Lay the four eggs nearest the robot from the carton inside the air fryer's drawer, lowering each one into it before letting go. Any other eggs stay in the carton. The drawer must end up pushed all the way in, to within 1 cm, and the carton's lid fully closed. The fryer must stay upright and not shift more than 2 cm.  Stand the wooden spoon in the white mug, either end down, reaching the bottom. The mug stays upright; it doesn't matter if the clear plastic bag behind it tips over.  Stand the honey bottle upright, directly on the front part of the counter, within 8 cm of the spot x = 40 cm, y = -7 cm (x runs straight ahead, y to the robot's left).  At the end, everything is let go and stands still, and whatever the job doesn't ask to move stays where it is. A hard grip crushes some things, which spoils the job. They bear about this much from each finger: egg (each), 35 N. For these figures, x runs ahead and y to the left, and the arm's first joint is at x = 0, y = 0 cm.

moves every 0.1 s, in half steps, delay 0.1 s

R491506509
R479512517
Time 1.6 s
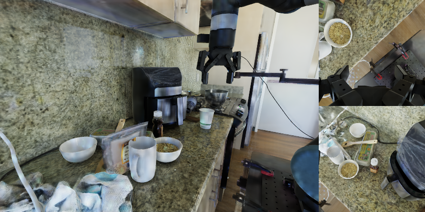C515 R548518383501600502597499526085

R457526537
R436540556502500500500
R409556579
R388570598504500503500
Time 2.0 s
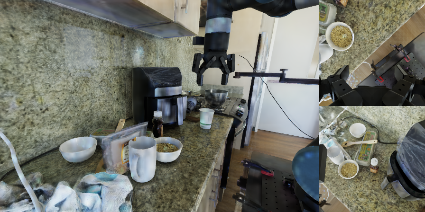C515 R544520387500600502597499526085

R370580612
R361586621504500503500
R354590626
R352592627504500503500
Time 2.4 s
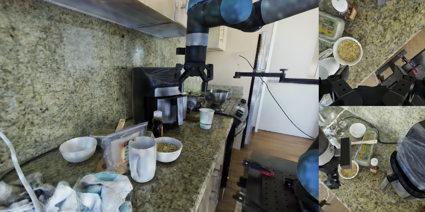C515 R529529400499600504597500526085

R354594626
R354594626506500503500
R370590612
R384584599
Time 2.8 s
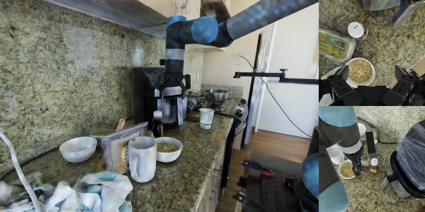C515 R512539416498600505597500526085

R411570577
R434556558
R457538537
R475524521
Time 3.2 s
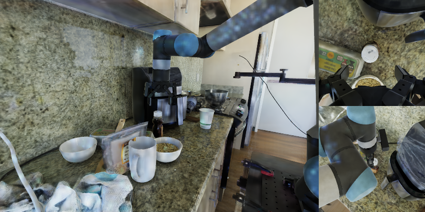C515 R499548427498600507597501526085

R487514510
R494510503
R498506502
R500504500
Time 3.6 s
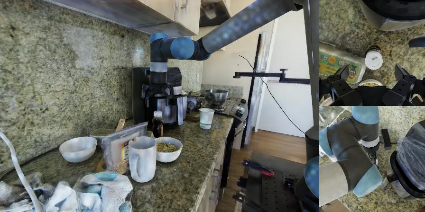C515 R498549428498600507597500526085

hold
hold
hold
hold
R502512500504500501487
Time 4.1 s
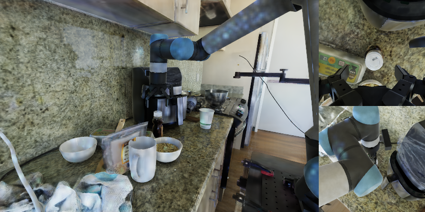C515 R498550428498600507597500526085

R506526501508500501487
R507550505510500501487
R507572507514500504490
R507584509510500503500
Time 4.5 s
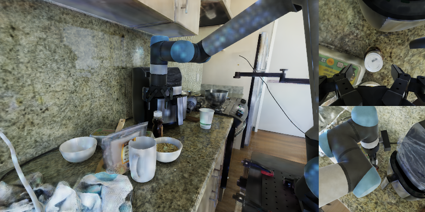C515 R498552428497600509597500526072

R503592508508500501500
R503582508
R501570506
R501550504
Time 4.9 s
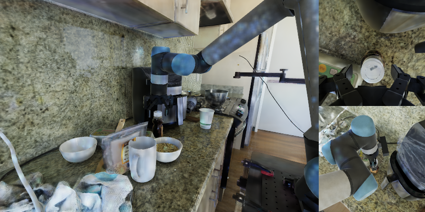C515 R498562430496599513597500526072

R502532502
R502520500
R502512498
R502508498
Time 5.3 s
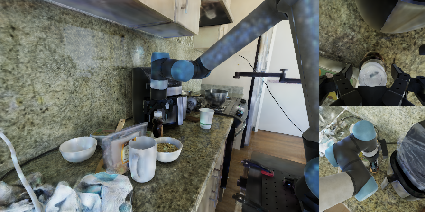C515 R498567430497599514597500526072

R502502498
hold
hold
hold
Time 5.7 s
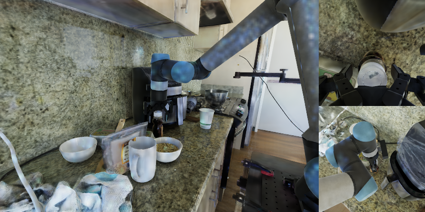C515 R498568430497599513597499526072

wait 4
R500496502
R500496502
R500496502500500502460
R500498502500500502460
R498498502500500502460
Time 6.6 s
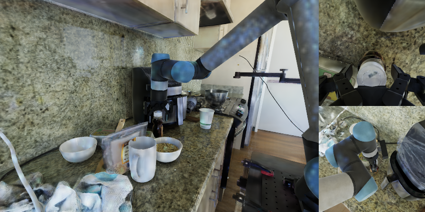C515 R499567430497599513597500526071

hold
R498500500500500500474
R498502500500500500479
R500502500500500500479
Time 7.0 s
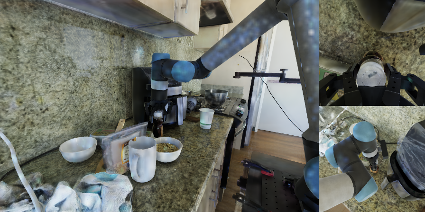C515 R498567430496599513597500526050

R500502500500500500479
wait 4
R500486498
R500470498
R525452495
R548434490
R599442481
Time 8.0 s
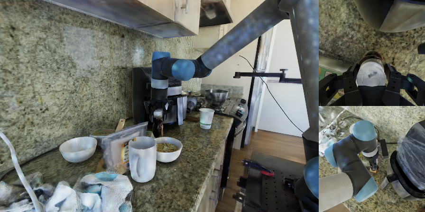C515 R499565430497599513597500526050

R641456473
R666474450
R677486429
R662494393
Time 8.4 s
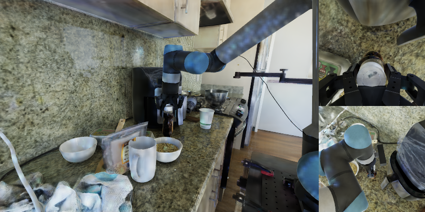C515 R514559427496599513597500526050

R643500364
R618506342
R600510330
R571528358
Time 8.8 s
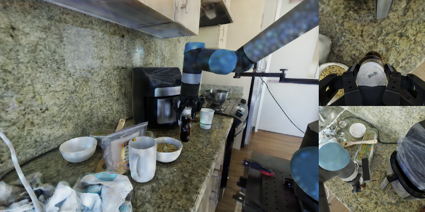C515 R531559412496599513597500526050

R551546390
R532548430
R517546460
R509532479
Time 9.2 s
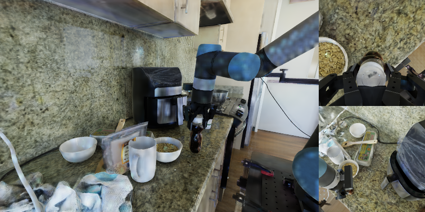C515 R538563398496599513597500526050

R506520489
R503512494
R503506496
R500504498
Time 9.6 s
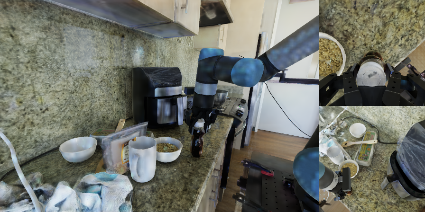C515 R539566396496599513597500526050

hold
hold
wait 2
R500500500500500500518
R500500500500500500518
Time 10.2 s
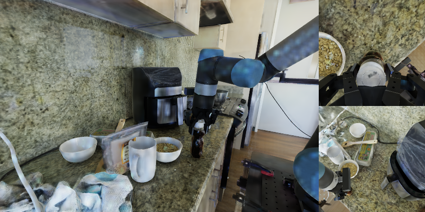C515 R539567396496599513597500526050

R500500500500500500518
R500498500500500500518
R500486500500500500510
R500472500
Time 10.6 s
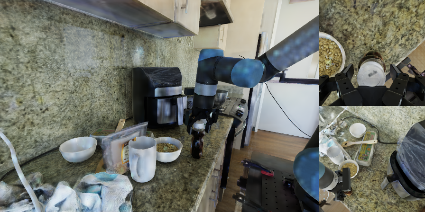C515 R539567396496599513597500526068

R500438500
R500406500
R481382504498502500500
R461368505494504499500
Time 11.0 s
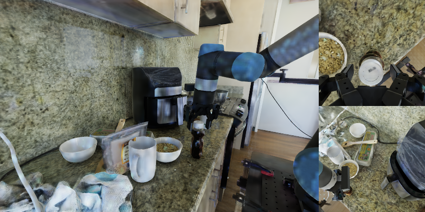C515 R539561396497599513597500526068

R414388509486508498500
R375414512480512497500
R337444514474516497500
R312468517470518496500
